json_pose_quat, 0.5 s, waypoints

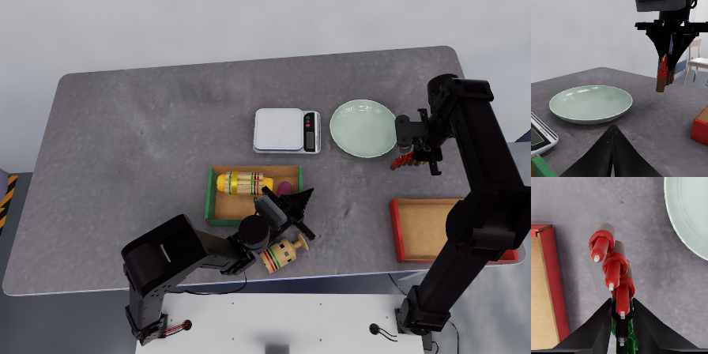R 378 -361 125, 0 0 -100, 100 -6 0, 16. L 289 -87 130, 66 -75 1, -75 -66 0, 0. Camera 0 -14 878, 41 4 -91, -2 -100 -5
{"right": {"position": [0.378, -0.361, 0.125], "rotation": [0.000, 0.726, 0.687, 0.002], "gripper": 0.016}, "left": {"position": [0.289, -0.087, 0.130], "rotation": [0.295, 0.640, -0.292, 0.647], "gripper": 0.000}}

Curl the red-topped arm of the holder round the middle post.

{"right": {"position": [0.362, -0.229, 0.141], "rotation": [0.004, 0.524, 0.852, 0.000], "gripper": 0.000}}
